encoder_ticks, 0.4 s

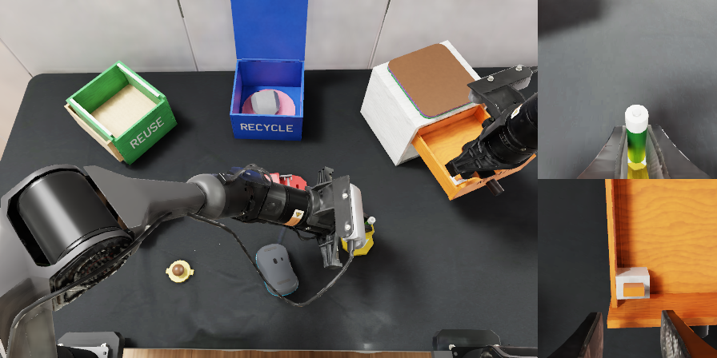R joints -2 84 -61 2 64 -25, 289 -306 170, 13 5 -99, 39 -92 0, 31. L joints -50 120 -62 73 -35 -45, 224 -141 91, -1 -83 -55, -100 0 1, 10. Camera -1 -5 718, 44 3 -90, 0 -100 -3
2029,3005,1351,2071,2773,1762,31,1480,3410,1339,2881,1653,1541,10

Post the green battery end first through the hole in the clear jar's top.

2029,3005,1351,2071,2773,1762,32,1481,3406,1339,2883,1651,1543,3
